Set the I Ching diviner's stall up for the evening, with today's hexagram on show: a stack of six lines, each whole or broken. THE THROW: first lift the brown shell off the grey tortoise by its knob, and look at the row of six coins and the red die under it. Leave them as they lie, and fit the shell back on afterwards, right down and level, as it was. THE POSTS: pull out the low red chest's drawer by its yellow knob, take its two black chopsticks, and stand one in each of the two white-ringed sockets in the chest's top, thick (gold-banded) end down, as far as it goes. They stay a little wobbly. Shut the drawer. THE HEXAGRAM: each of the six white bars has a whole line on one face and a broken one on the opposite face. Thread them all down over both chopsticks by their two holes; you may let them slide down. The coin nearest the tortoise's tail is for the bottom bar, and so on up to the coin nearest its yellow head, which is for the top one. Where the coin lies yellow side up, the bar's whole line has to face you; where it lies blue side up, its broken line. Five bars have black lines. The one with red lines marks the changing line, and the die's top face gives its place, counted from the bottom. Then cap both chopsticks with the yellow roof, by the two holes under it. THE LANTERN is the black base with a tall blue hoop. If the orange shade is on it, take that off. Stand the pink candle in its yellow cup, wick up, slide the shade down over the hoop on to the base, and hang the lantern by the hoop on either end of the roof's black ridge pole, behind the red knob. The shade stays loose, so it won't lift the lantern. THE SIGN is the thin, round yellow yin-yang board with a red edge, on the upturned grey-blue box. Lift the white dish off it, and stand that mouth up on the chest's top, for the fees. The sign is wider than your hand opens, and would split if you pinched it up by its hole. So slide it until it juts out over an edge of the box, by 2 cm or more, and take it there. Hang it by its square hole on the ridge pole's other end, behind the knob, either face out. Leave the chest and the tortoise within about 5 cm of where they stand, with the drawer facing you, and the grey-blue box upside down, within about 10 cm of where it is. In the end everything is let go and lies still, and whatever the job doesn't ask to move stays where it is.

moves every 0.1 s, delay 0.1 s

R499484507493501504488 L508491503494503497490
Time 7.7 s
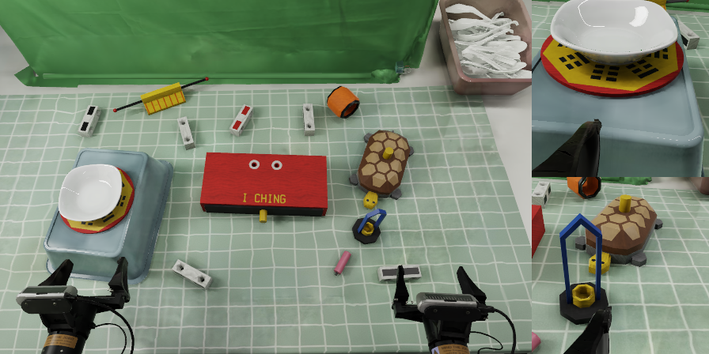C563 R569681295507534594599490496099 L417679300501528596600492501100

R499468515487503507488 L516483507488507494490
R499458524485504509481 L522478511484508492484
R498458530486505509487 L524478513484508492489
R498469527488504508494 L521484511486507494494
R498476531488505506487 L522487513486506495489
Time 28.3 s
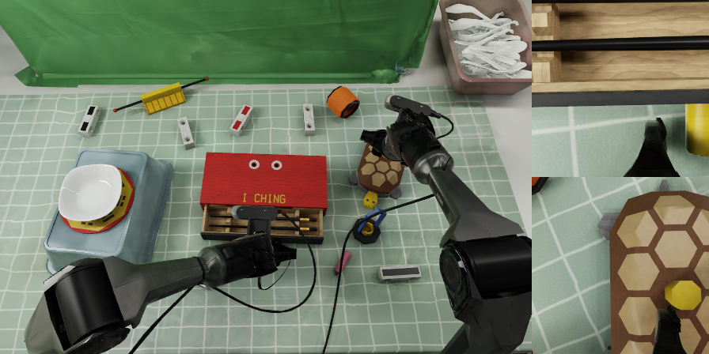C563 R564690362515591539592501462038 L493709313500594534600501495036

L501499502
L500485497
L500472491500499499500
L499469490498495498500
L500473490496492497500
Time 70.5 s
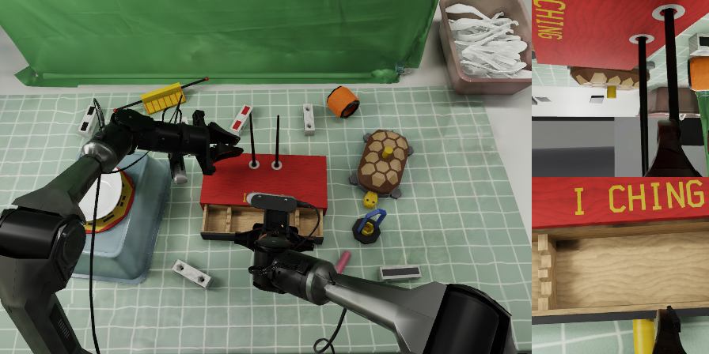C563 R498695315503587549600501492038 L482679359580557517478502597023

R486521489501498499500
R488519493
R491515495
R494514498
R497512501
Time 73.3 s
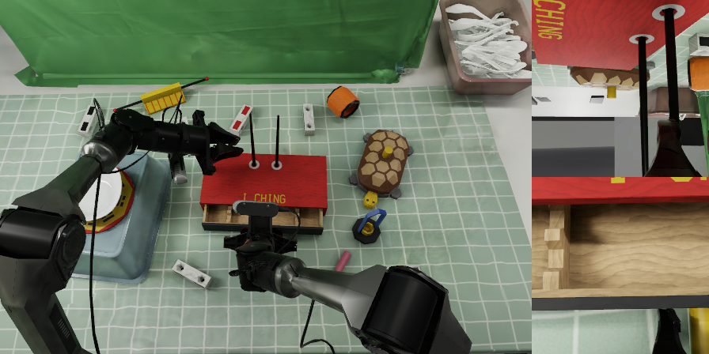C563 R493708322503587550600499495038 L482679359580557517478502597023

R499496519
R499496516
R499496514
R499496511
R499496511
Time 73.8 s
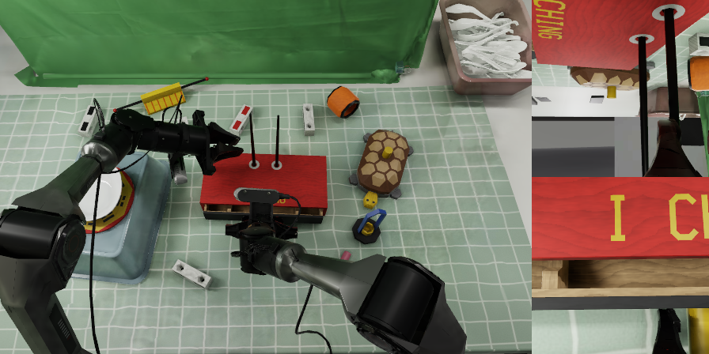C563 R494708328503587550600499495038 L482679359580557517478502597023

R499496511
R499496512
R499496510
R498496507
R498496505
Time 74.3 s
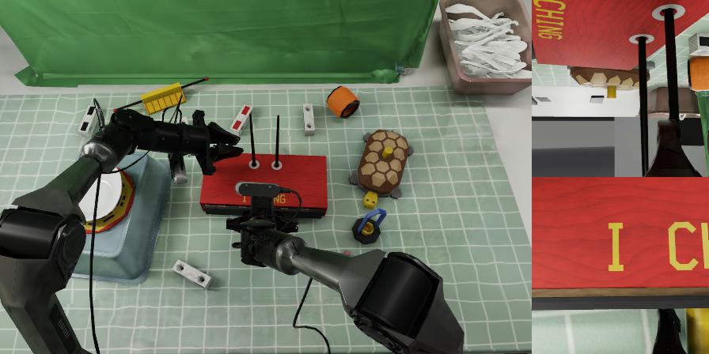C563 R494708331503587549600499495038 L482679359580557517478502597023

R498496504
R498496503
R498496503
R498496503
R498497502
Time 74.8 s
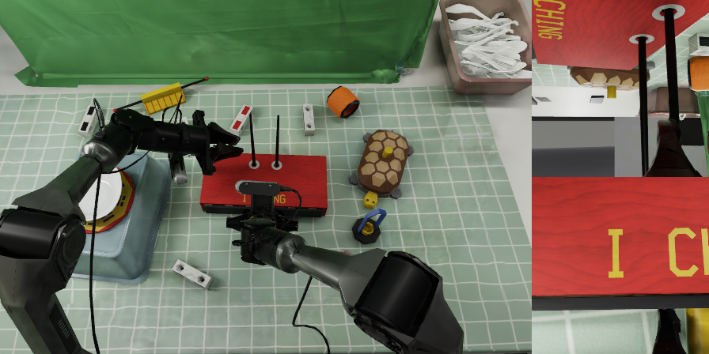C563 R494708331503587549600500495038 L482679359580557517478502597023

R499498501
hold
hold
R501489492
R502479484
R509471480
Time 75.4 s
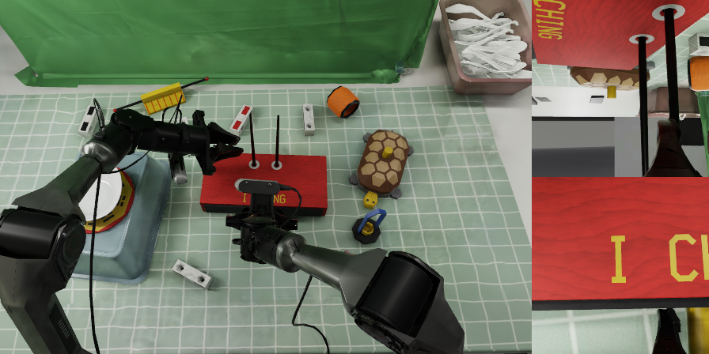C563 R494703330502586550600501494038 L482679359580557517478502597023

R516470477
R527475479
R535478482499500497500
R531485487
R533485490 L503499492504503503500
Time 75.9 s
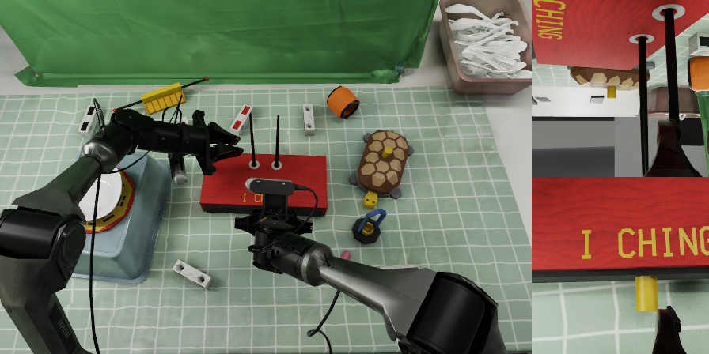C563 R501692325502586551600501494038 L482679359580557517478502597023

R537484491499501498500 L505498485507507505500
R540483491 L507499479510509506500
R542483492500502498500 L509500478511510507505
R542484494 L510501479511511507505
R543484495 L510501480511511507500
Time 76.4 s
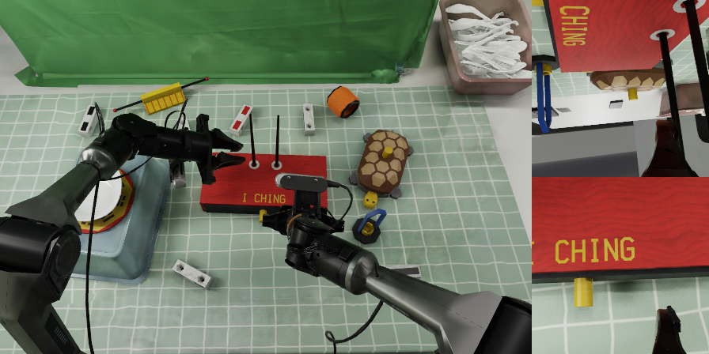C563 R516683323503585552600501492038 L484677352579560515490489599027

R530491495 L506501487508507505500
R531492496499501498500 L506501488508507505500
R534492498 L507501487509508505500
R541490500499502498500 L510501484511510506500
R530494498 L508502488508507504500
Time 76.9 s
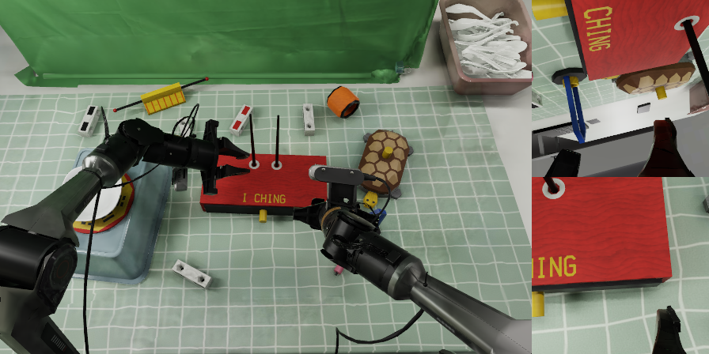C563 R530677324505585553599501490038 L487676346577563513503476597027

R530496500499501499500 L508501489508507504505
R533496504500501499500 L508501489509508504505
R539494507 L510500487511510505500
R525496504 L507501490508508504500
R524497507500499500500 L508501490508508504500
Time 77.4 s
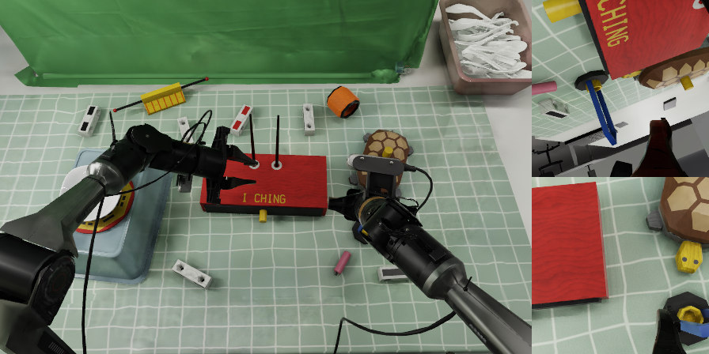C563 R545673327509585552599498486038 L490675341575565511516465592031

R528497510501500500500 L509501490509509504500
R534495515502501500500 L511500488511510505500
R522495511 L508501491508507504500
R522494513 L508501492509507503505
R526492516503500501500 L509501491510509503505
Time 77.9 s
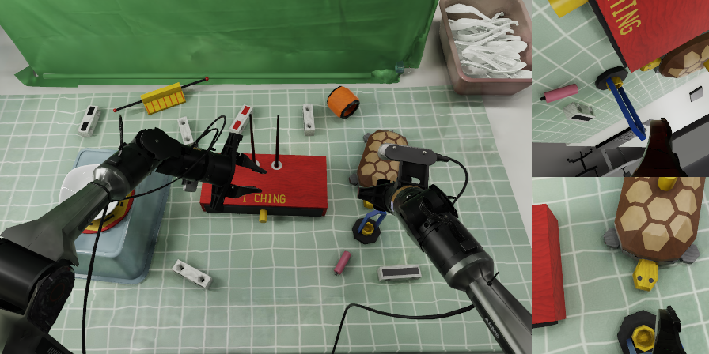C563 R557672330511585551599497484038 L493675337574566509528457586033

R533491520503501501500 L512500489511511504500
R521495516 L509500492508508503500
R522496515 L509500493509508503500
R526495516502500501500 L510499494511508503500
R533492519503500501500 L513498492512510503500
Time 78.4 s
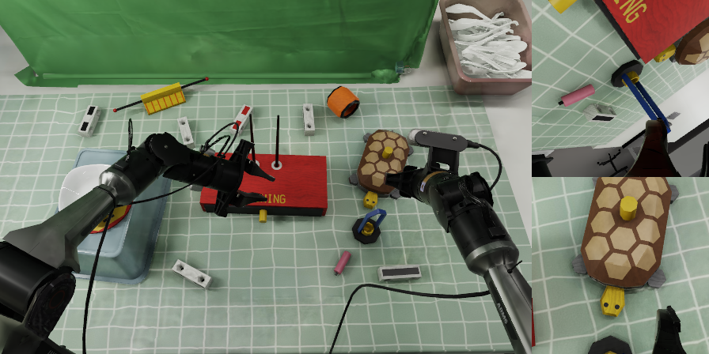C563 R571668336512584553598498481038 L498674332573568507541447574035

R522494515503500501500 L510499494509508503500
R523493514 L510499495509508503505
R528492514503501500500 L512497495511509502505
R535489516 L514496494513511502500
R524493511 L511496497510508502500
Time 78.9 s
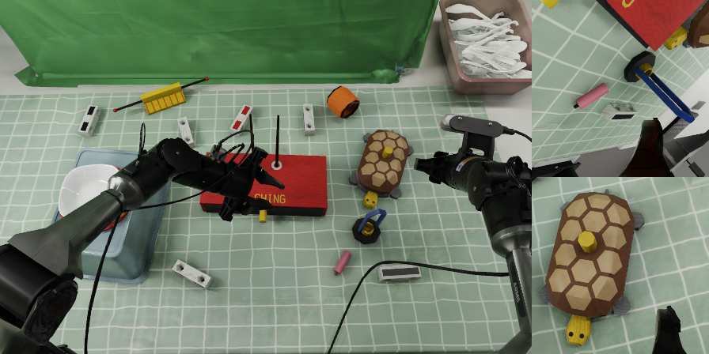C563 R584664342513582555598499479038 L502674328572569505552441562040

R510498506 L514496496512510502500
R500502502 L518496494515512503500
R498503501 L522496491519516503505
R498503501 L524497491519517503505
R498503500 L524498491520518503505
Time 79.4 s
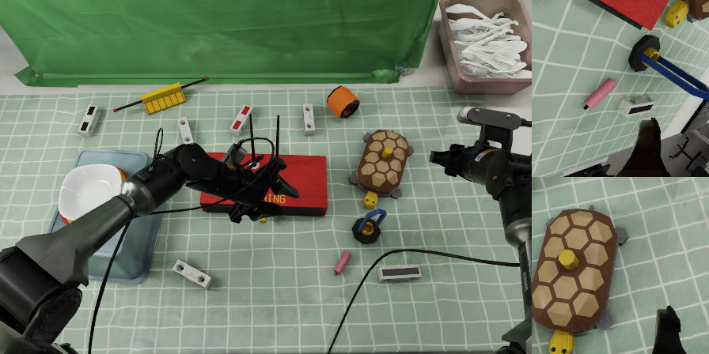C563 R586664343513582555598499479038 L508673324571570505563434540043

R498502500 L525500492519518503500
R499502500 L526503493519517503500
R499502500 L526505494519517503500
L527506494519517503505
L527506494519518503505
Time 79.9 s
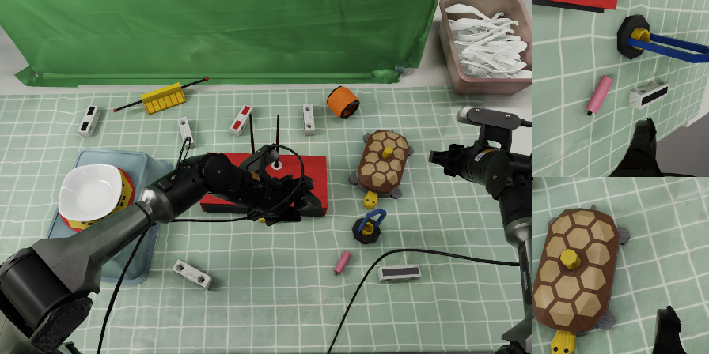C563 R586664343512582555598499479038 L518672320571571505570429506048

L528507494519518503500
L528507494519517502500
L528508494519517502500
L528509495519517502500
L528510495519517502500
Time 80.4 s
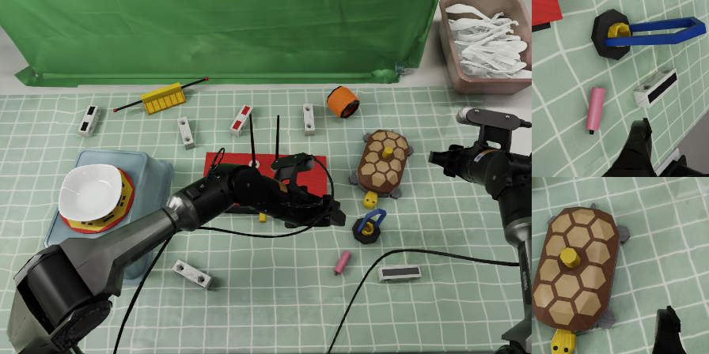C563 R586664342512583555598499479038 L528673316570571504569434471050

L528511495520517502500
L529512494520517502500
L529513494520517502500
L529514494519517503500
L528515494519517503500
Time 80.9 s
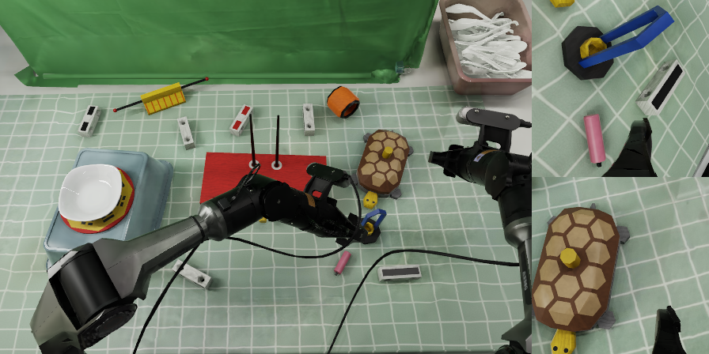C563 R586664343512582555598499479038 L538677312569572504559447439050

L527517493519518502500
L527519492520518502500
L527521492519518502500
L526522491519517503500
L525524490519518503500
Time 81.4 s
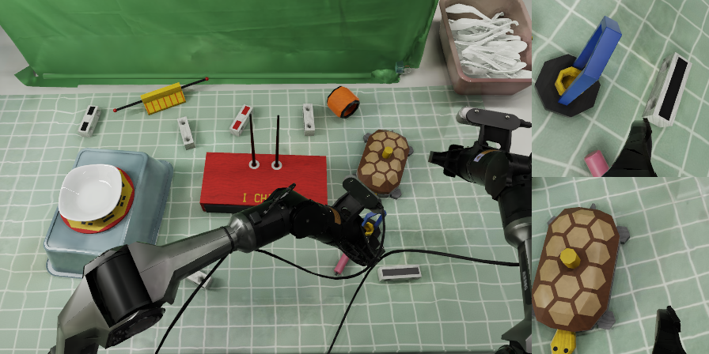C563 R586664343512582555598499479038 L548684307568573504541466415050

L524526490519518503500
L522526490518517503500
L519524491515515503500
L516521492513512502500
L513517493510510501500
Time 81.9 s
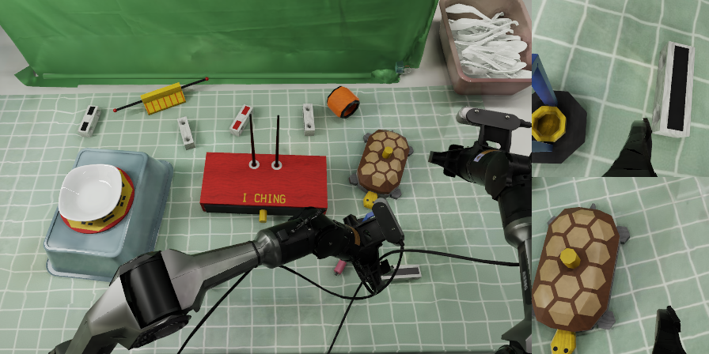C563 R586664343512582555598499479038 L555693302565576503521487403050

L511515495509508501500
L510512496507506500500
L509511497506505500500
L509510497506505500500
L508510497505505500500
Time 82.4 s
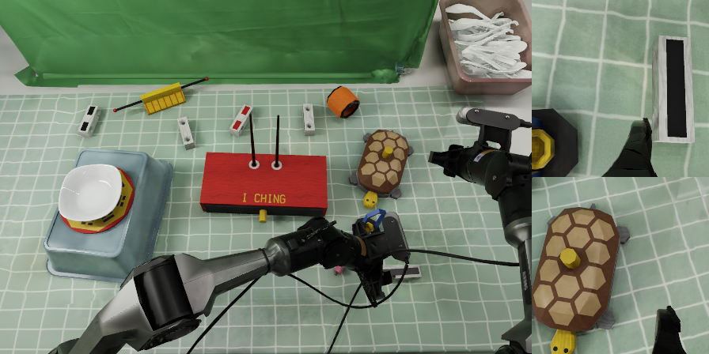C563 R586664343512582555598499479038 L557698300564577503511495401050

L508510497505505500500
L508508498504503500500
L507506498503502500500
L506504499
L504503500
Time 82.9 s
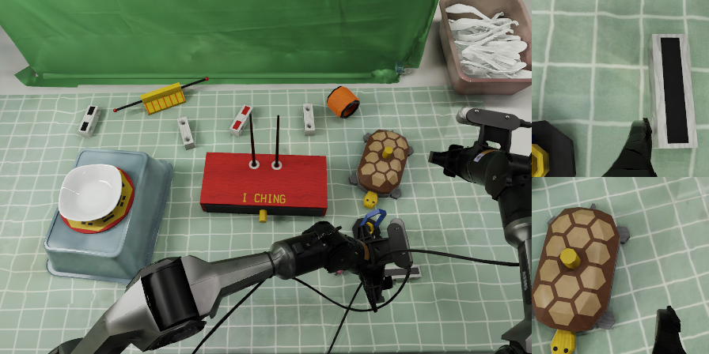C563 R586664343512582555598499479038 L558700300563577503507499400050

L504503500
L504504500
L504504500
L503503500
L502501499
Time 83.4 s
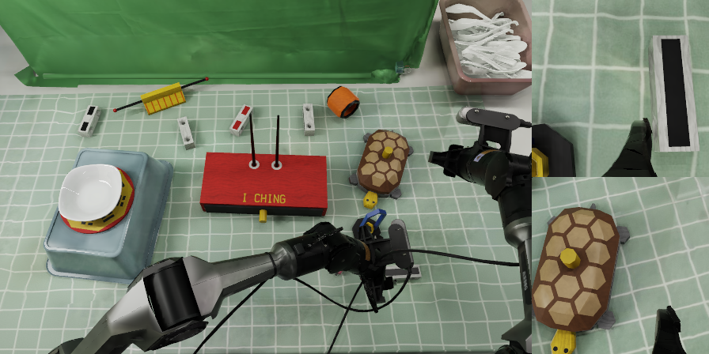C563 R586664343512582555598499479038 L558701299563577504506499400050

hold
hold
hold
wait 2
L506507501
L512513502
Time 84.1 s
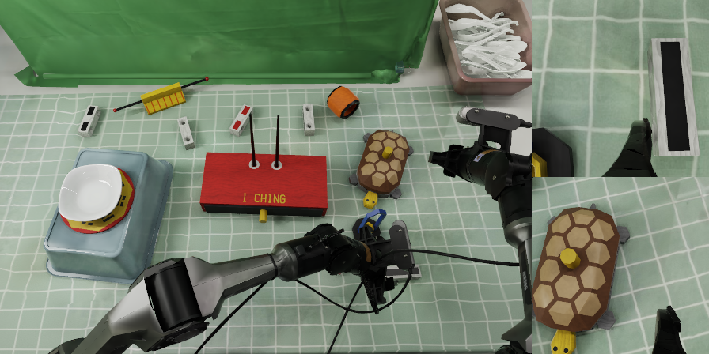C563 R586664343512582555598499479038 L559701299564577504506500400050

L513515501
L511515500500500500500
L510512500
L509509501
L508507501
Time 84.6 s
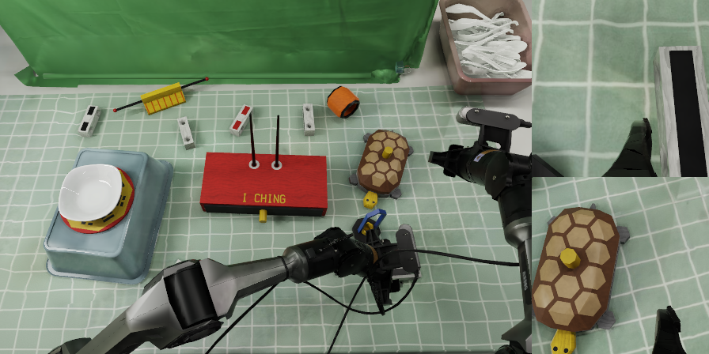C563 R586664343512582555598499479038 L564707300564577504505501400050

L505505501
L505505501
L505506500
L506506500
L504505499
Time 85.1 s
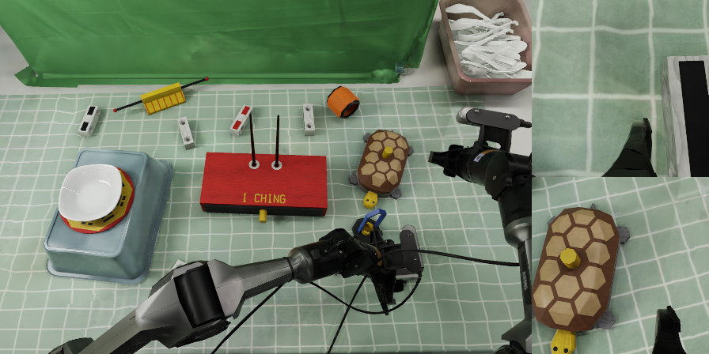C563 R586664343512582555598499479038 L567709300564576505506501400050

L502503499
L500502499
hold
hold
L500501499499499500460
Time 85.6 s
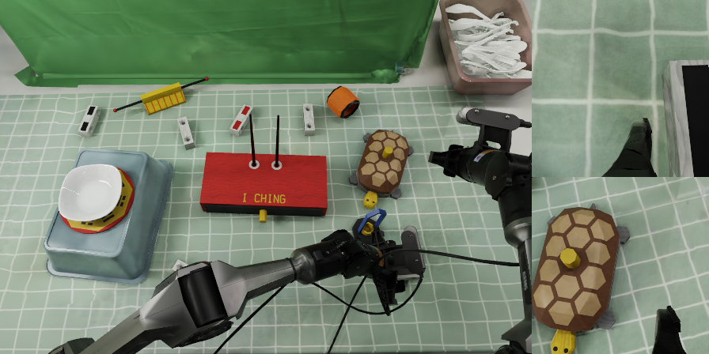C563 R586664343512582555598499479038 L567710300564576505506501400050

L500501499499499500460
L500501499499500500464
L499501499500500500475
L499500499500500500475
L500501499500500500475
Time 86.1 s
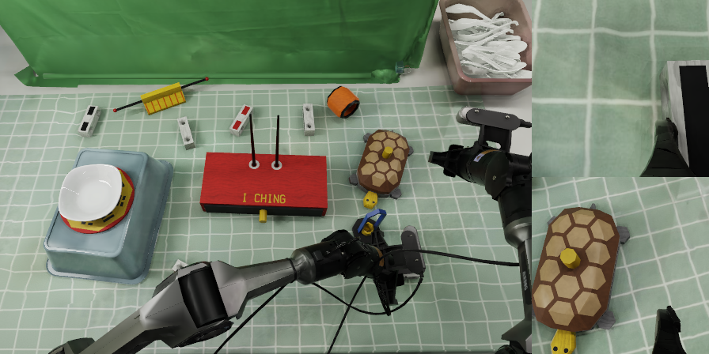C563 R586664343512582555598500479038 L567710300565576505506501400026

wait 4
L498489499
L496478499
L493473499500501501490
L491470499502501500490
L488473500
L486478500503501501490
L485480501503501501490
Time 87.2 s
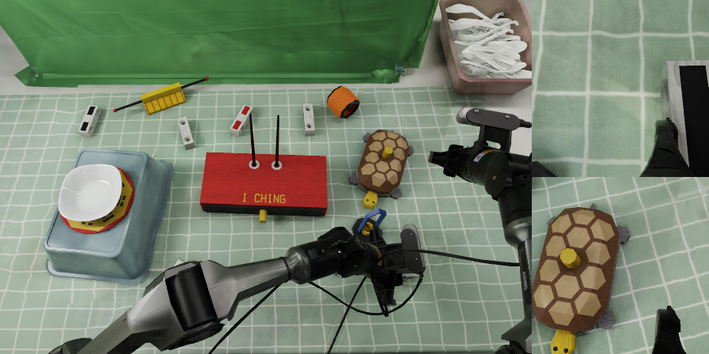C563 R586664343512582555598500479038 L563703299563578504505501400026

L485480502504502500490
L483477501505502500490
L482475503506502499490
L482471504507502498490
L482469505508503497490
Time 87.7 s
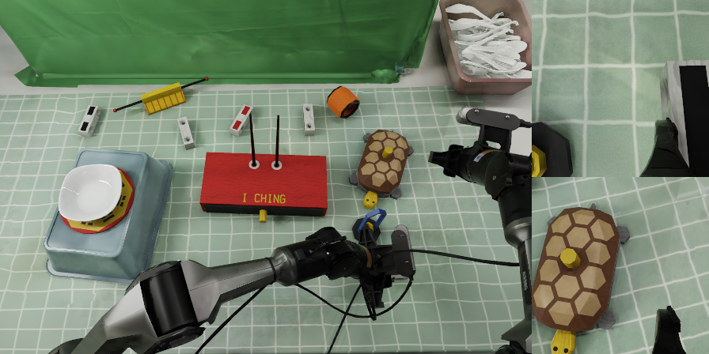C563 R586664343512582555598500479038 L556697297561579506503505400026

L480465506510503496490
L478461508511503496490
L474453511514503494490
L472446512517504493490
L470438515521505491490
